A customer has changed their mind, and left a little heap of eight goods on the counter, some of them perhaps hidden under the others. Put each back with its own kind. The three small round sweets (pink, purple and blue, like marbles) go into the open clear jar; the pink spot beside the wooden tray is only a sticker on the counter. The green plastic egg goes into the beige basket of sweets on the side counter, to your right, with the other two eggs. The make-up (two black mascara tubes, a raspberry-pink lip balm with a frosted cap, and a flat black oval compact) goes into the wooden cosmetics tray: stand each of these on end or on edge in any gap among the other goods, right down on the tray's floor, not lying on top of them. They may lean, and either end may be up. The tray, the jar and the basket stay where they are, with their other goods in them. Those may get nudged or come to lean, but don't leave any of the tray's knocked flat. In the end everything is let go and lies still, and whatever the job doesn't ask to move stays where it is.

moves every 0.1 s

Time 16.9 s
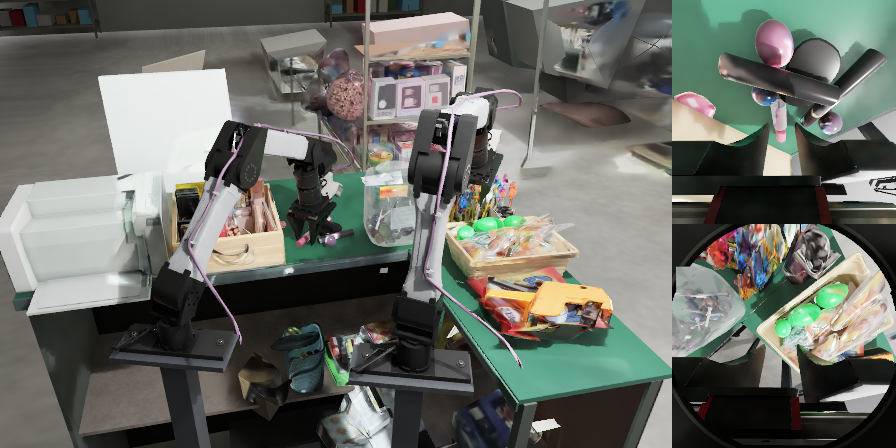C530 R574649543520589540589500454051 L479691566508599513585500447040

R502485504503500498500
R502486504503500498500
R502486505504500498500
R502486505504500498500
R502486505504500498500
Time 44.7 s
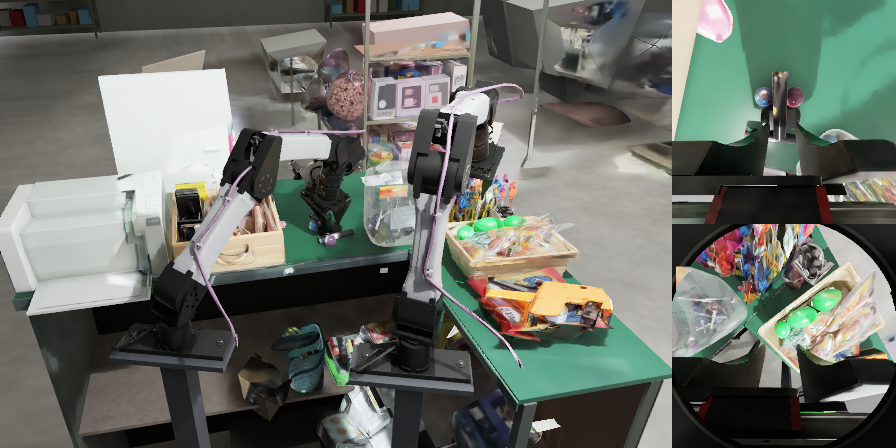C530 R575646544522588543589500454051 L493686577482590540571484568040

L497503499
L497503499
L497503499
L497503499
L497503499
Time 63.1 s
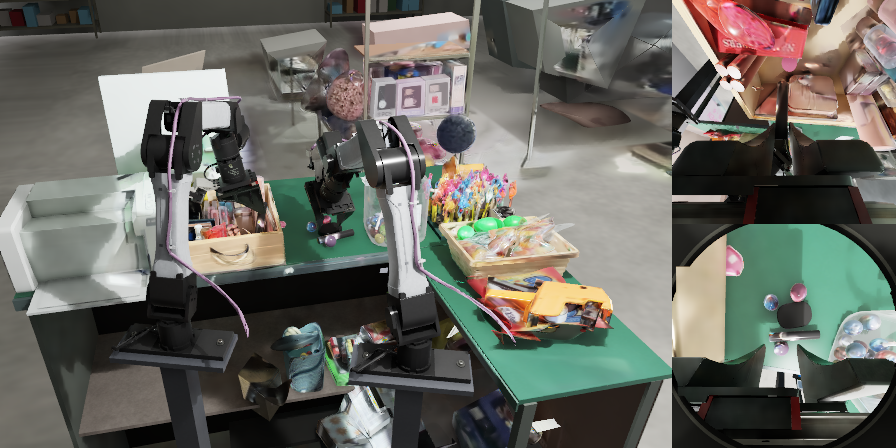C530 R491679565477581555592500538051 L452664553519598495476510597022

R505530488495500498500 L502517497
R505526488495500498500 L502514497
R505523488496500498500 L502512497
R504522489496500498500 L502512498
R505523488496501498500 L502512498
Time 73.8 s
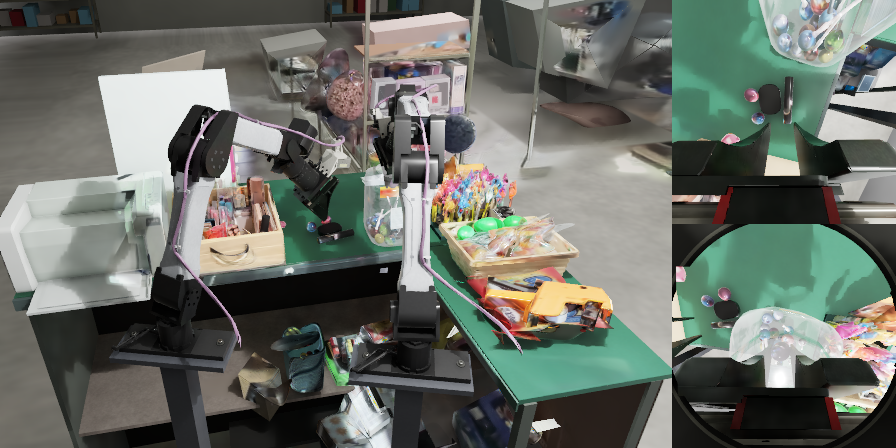C530 R532658581480585548593501538029 L490673567555577531548501412036

L504514495497503500500
L503508496498502500500
L502503497
L500503498
L499503499
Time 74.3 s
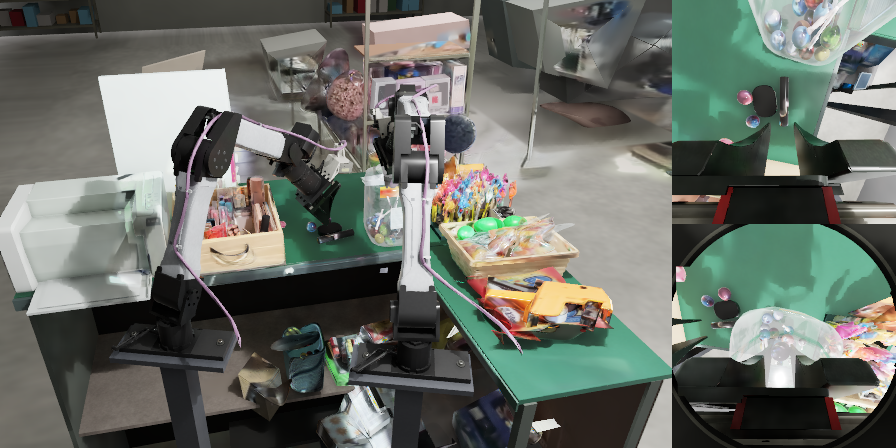C530 R532658581480585548593501538029 L491675566557578528545499411036

L499503499
L499502499
hold
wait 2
R500499500500500501514 L500512499500501500500
R500499501501500501508 L501523499500502500500
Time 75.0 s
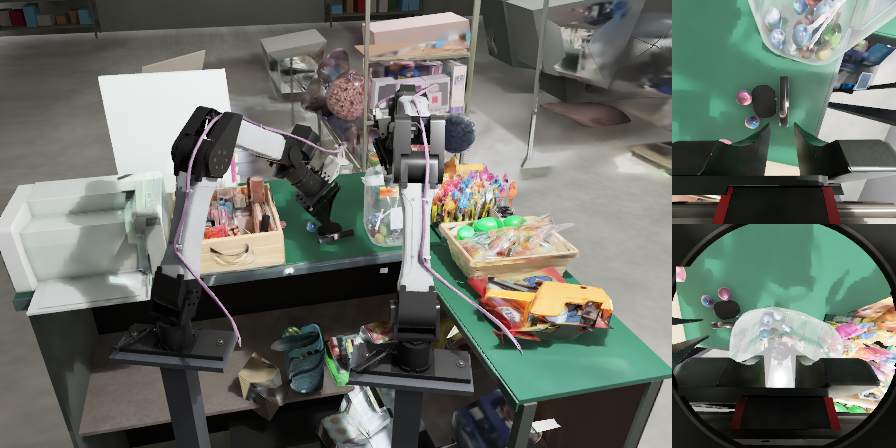C530 R532658581480585548593501538034 L491677566557577528545500411036

R500499501501500500506 L501531498
L500532497
L500525498
L501520498
R500487500 L501510499
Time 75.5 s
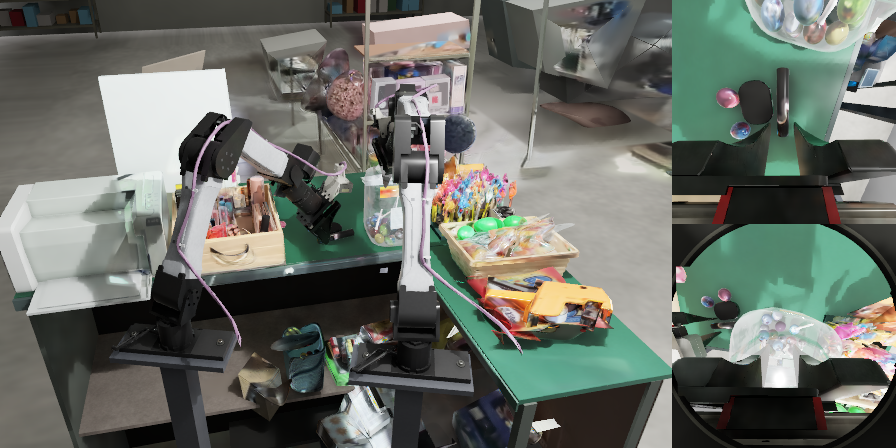C530 R532657581480585548593501538037 L491689565556578527544499410036

R500476499 L501504499
R500462502502500501500
R500463505504500502500
R500475505503500502500
R500496504
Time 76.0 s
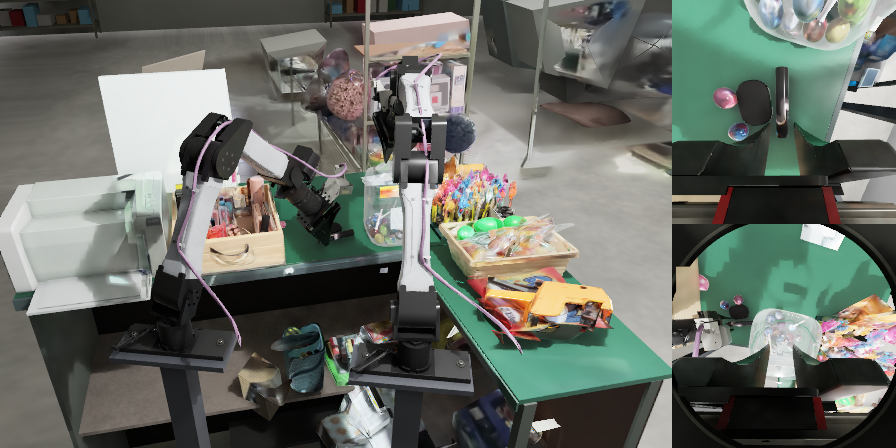C530 R532639581479581554592498538037 L491689565557578527544499410036

R499502504499500502500
R500504504499500503500
R500501503500500503500
R501498503501500503500
R502498502501501503500
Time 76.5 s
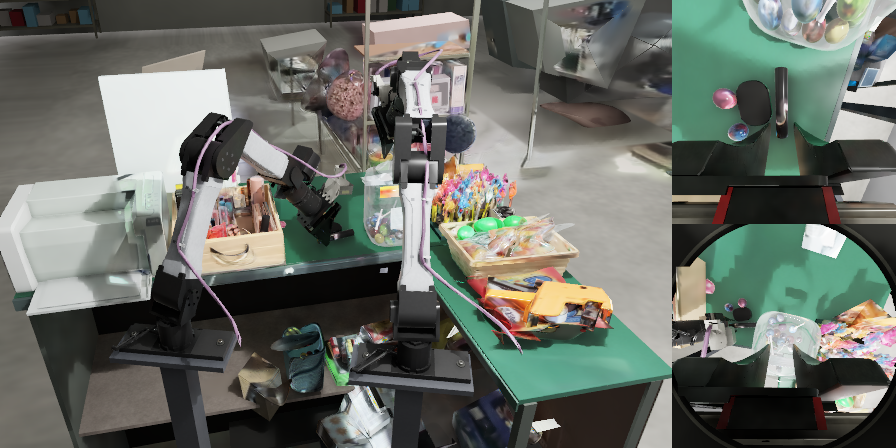C530 R531637582477580555592499539037 L492689565557578527544499410036

R503495502502501503500
R503493502502501503500
R503491500502501503500
R503488500503501502500
R503489500503502502500
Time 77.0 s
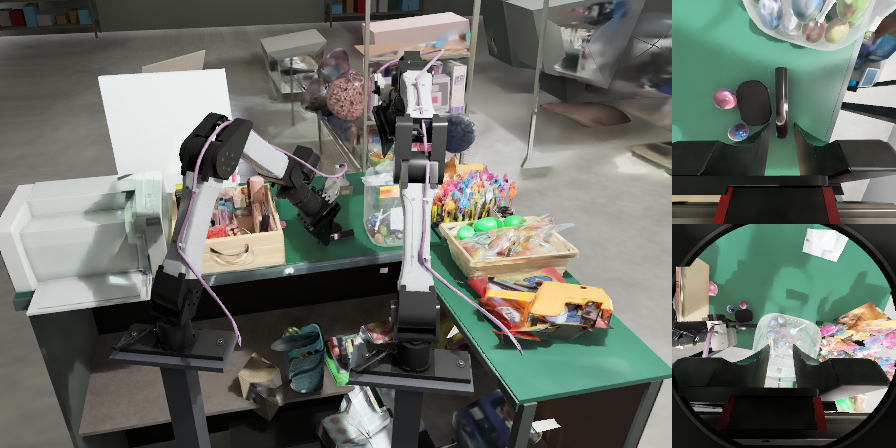C530 R530636582475579556592501540037 L492689565557578527544499410036

R504489500503502502500
R504490499502502502500
R504491498
R503492499
R503492499
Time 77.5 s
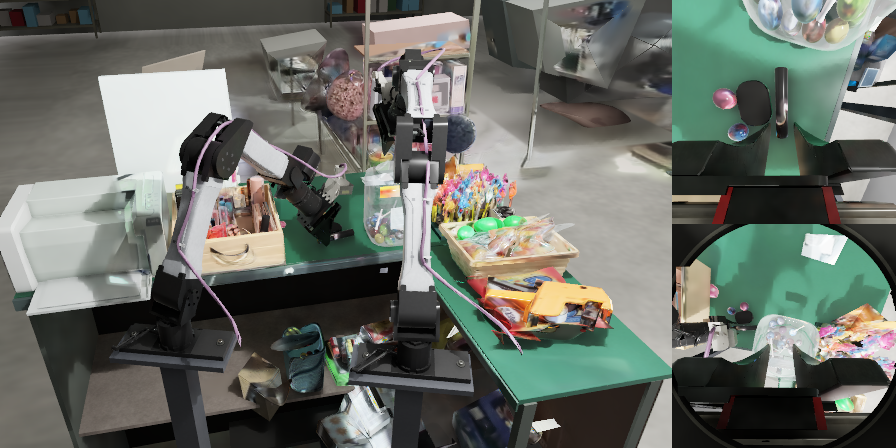C530 R531635583475578558592501540037 L492689565557578527544499410036

R503493498
R502496498
R500497499
R499497499
hold
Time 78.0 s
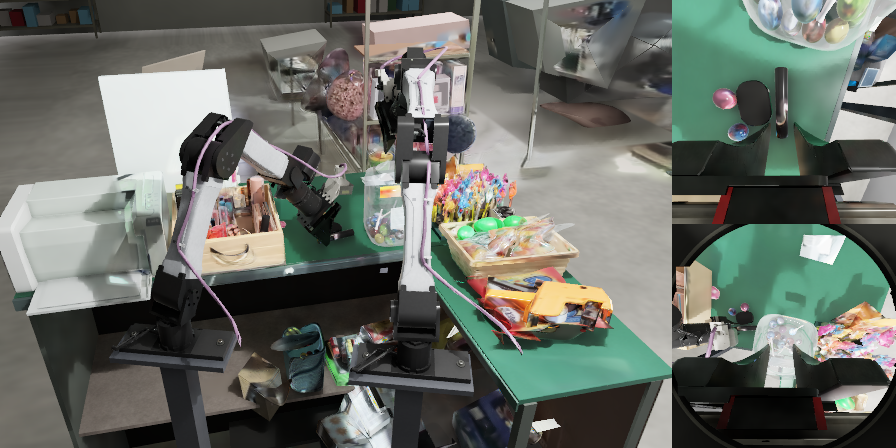C530 R531634582475577558592502538037 L492689565557578527544499410036

hold
hold
hold
L500500500500500500463
L500500500500500500463
L500500500500500500483
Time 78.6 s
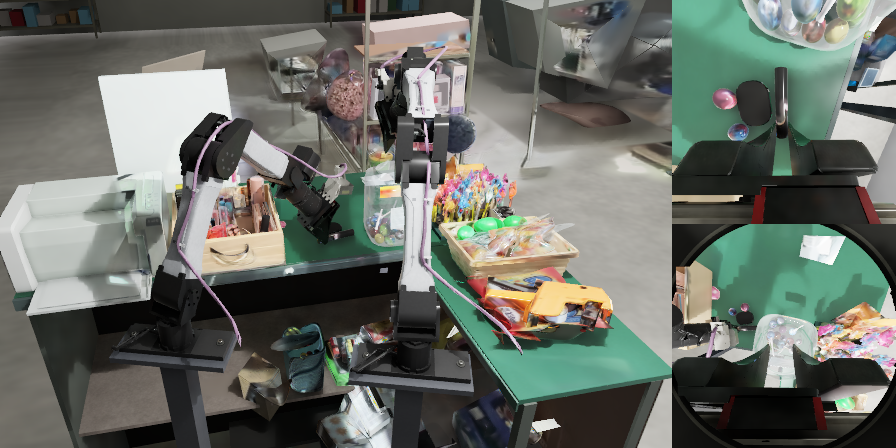C530 R531634582475577558592501538037 L492689565557578527544499410018

L500500500500500500483
L500500500500500500483
L500489499
L500477497
L502473492500493500490
L506469489502486499490
L506471488503480499490
L503474490504475499490
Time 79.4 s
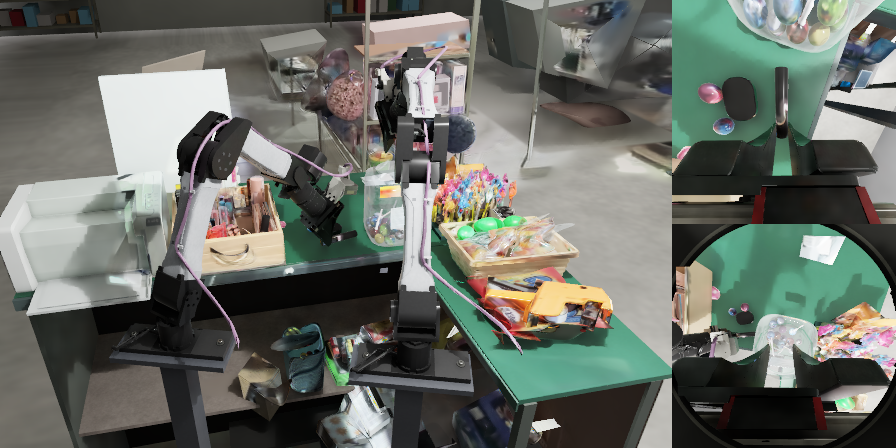C530 R531633582475577558592501538037 L494687559553580529550497414017

L499483494504472499490
L496490496503472499490
L494491500502477499490
L494490503503478499490
L496488506504479498490
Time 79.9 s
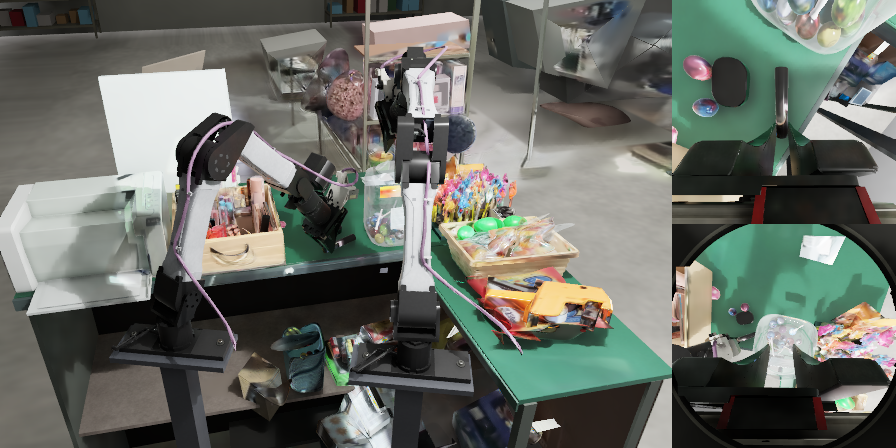C530 R531633582475577558592501538037 L495689555545580540569498427017

L496489504504480499490
L495488504504484499490
L493491506504487499490
L492493507503490500490
L492494506503492500490
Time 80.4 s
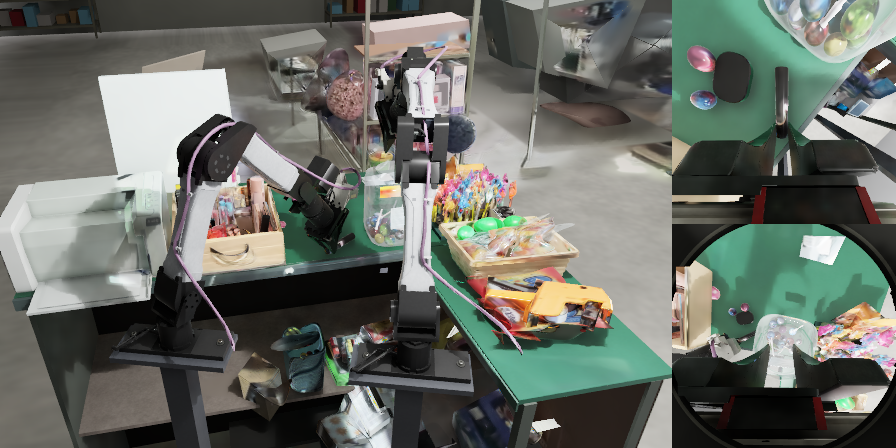C530 R531633582475577558592501538037 L496689554541579546576498435017

L492496505503494500490
L492497505502494501490
L492497503502495501490
L492497503501495501490
L492497503501495501490
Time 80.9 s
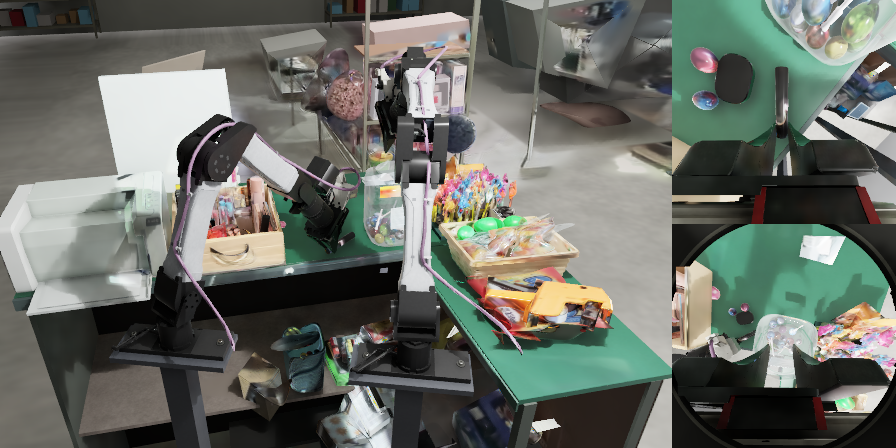C530 R531633582475577558592501538037 L496689555541578547577498436017

L492497503501495501490
L492497503501495501490
L492497503501495502490
L493497503501496502490
L493497502501497501490
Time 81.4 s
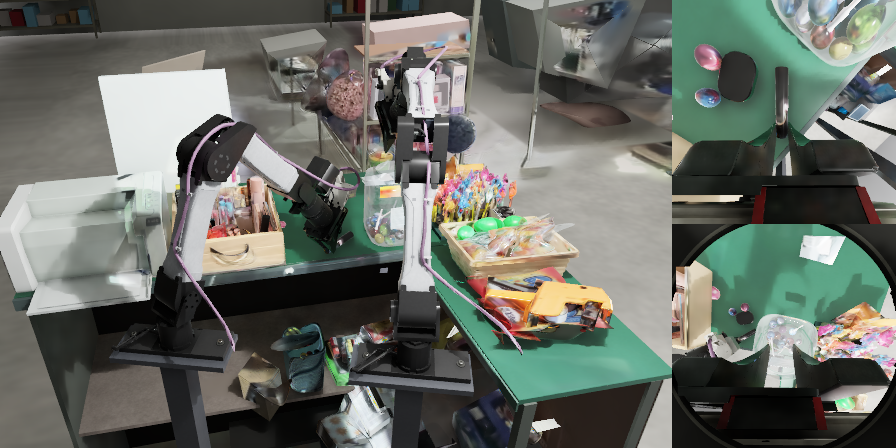C530 R531633582475577558592501538037 L495689555539578548579498438017

L495497502
L497497501
L500497501
L501497500
L501497500
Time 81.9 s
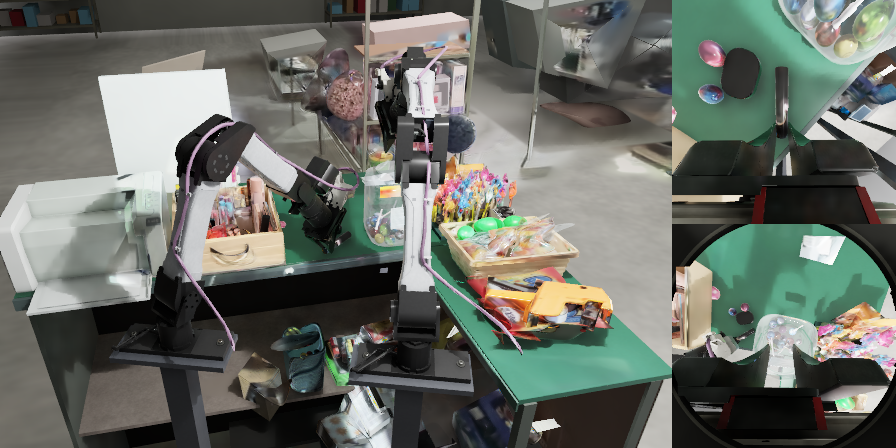C530 R531633582475577558592501538037 L494689555538578549579500439017

L501497500
L502497501
L502498501
L502498501
L502498501
L502498501
L502498501
L502498501
L502498501
L501498501
L501498501
L501498501
L501498501501500500528
L501498501501500500528
L501498501501500500523
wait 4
L501493501506500496500
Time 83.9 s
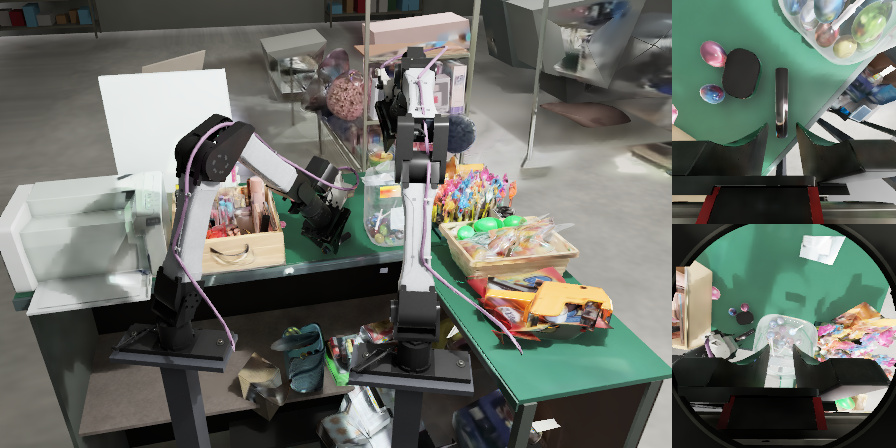C530 R531633582475577558592501538037 L495688556539577550579500439044

L501487501511500492500
L497487497513500490500
L494491495513499491500
L493503494513499492500
L493511494512499493500
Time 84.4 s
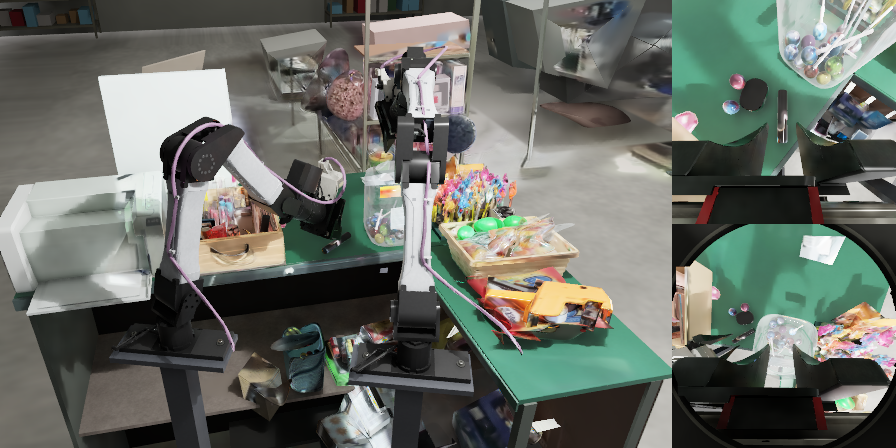C530 R531633582475577558592501538037 L496680558552553567580498439044

L493518492512499494500
L493522492511499494500
L493529491510499495500
L492539490508499497500
L492542490503500502500
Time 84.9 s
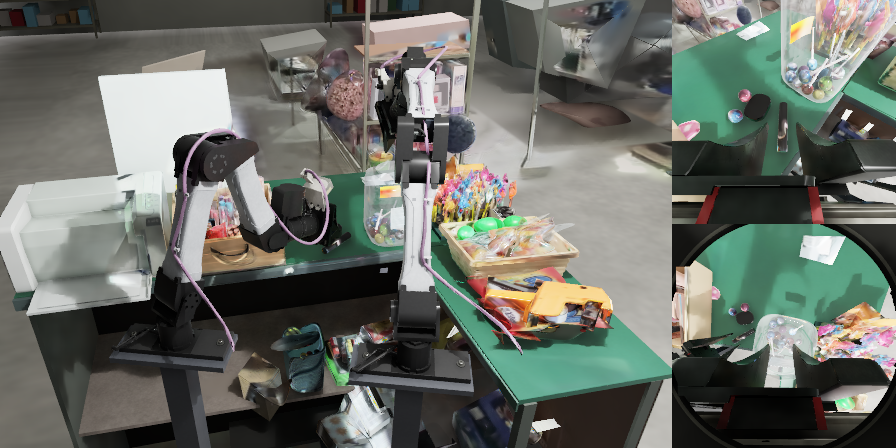C530 R531633582475577558592501538037 L496679558559523578580497440044

L493540491498500506500
L495534493496500506500
L496526494497500505500
L496524494497500506500
L496522494497500506500
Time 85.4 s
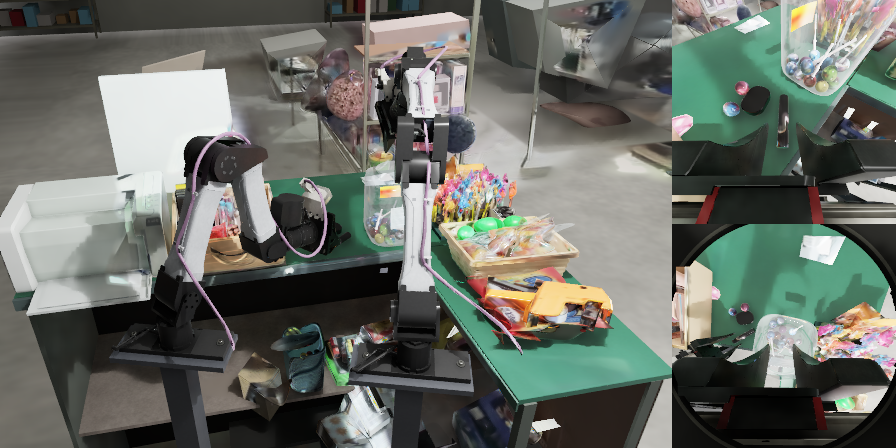C530 R531633582475577558592501538037 L495683558559523578580498440044

L496522494497500505500
L496522494497500505500
L496522493497500505500
L497518494497500505500
L498509497499500503500
L499504499
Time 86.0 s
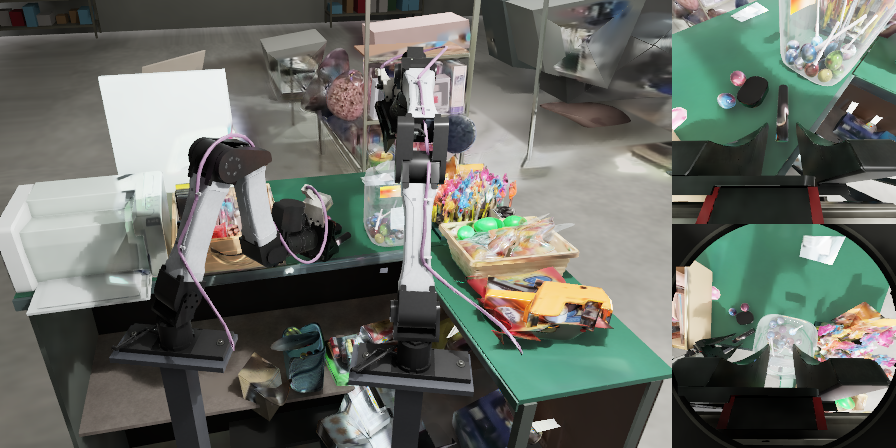C530 R531633582475577558592501538037 L495687556558527577580500440044

L499503500
L500502499
hold
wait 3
L500501500499500500460
L500501500499500500460
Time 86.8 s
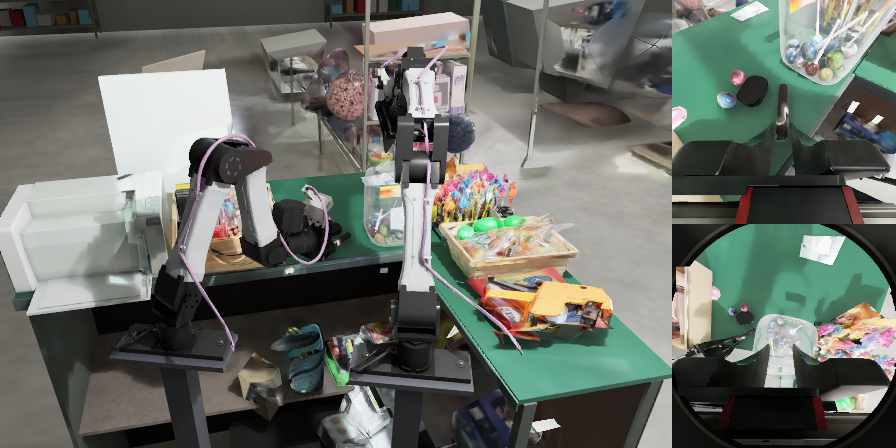C530 R531633582475577558592501538037 L495688556557527577580500440021

L499501500499500500475
L499501500499500500483
L499501500499500500483
L499501500500500500483
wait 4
R500500500500500500514 L500490500
R500500500500500500514 L500478500
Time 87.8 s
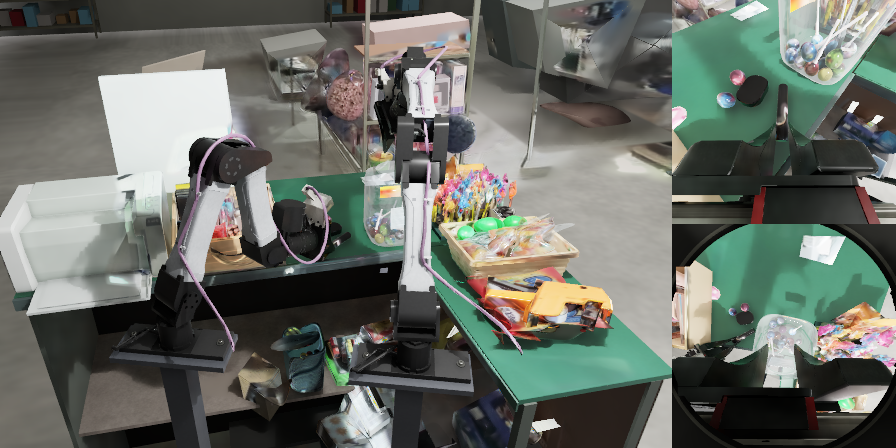C530 R531633582475577558592501538046 L494688556557529577580500440018

R500500500500500500509 L500462500
L502449502
L505442505505500496490
L512433511508499489490
L517428517509498484490
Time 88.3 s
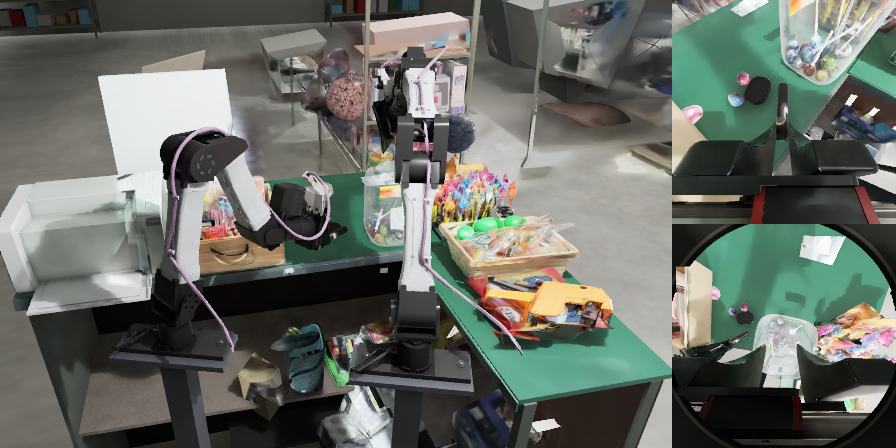C530 R531633582475577558592501538050 L493679554556535575580501440018

L519429519509498482490
L517429522502494481490
L514429525496490481490
L512436522499491482490
L502434522497488484490
